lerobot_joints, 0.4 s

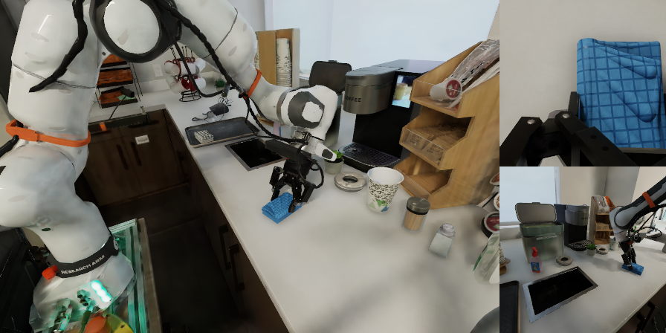R joints -12 30 11 -105 -13 104 -9, 500 -56 21, -50 -12 -86, -23 97 0, 68. Camera 202 -547 484, 34 80 -49, 90 -43 -9
{"j1.pos": -12.2, "j2.pos": 29.8, "j3.pos": 10.6, "j4.pos": -104.6, "j5.pos": -13.1, "j6.pos": 104.3, "j7.pos": -8.8, "grip.pos": 77}

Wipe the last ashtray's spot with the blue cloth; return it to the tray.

{"j1.pos": -9.0, "j2.pos": 44.6, "j3.pos": 9.4, "j4.pos": -80.3, "j5.pos": -14.2, "j6.pos": 93.7, "j7.pos": -9.2, "grip.pos": 32}
